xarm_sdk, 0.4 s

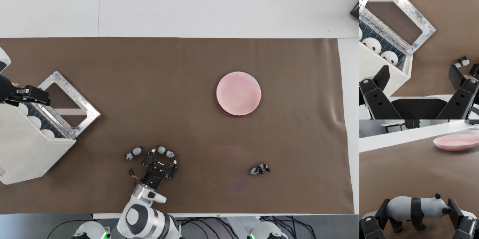R 407 47 34, 87 -44 -23, -47 -88 -11, 81. L 556 413 325, -9 -2 -100, -1 -100 2, 88. Camera 448 -7 879, 11 0 -99, 0 -100 0
right.set_servo_cartesian([406.5, 47.2, 34.0, -154.7, -75.2, -52.7])
right.set_gripper_position(776)
left.set_servo_cartesian([556.2, 413.3, 325.4, 178.8, 5.4, -0.4])
left.set_gripper_position(850)

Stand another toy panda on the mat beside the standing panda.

right.set_servo_cartesian([411.9, 60.5, 26.4, -142.4, -74.8, -62.0])
right.set_gripper_position(388)
